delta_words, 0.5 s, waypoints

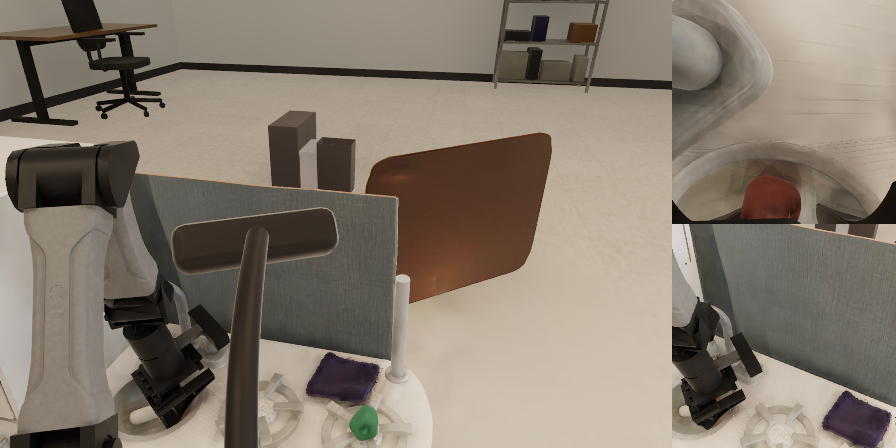R -293 644 571, 14 97 20, 66 6 -75, 60. Camera 616, 0 45 89, 100 0 0

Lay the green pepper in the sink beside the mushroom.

R right 8 up 64 near 1 tipaway 1 ccw 2 open 1
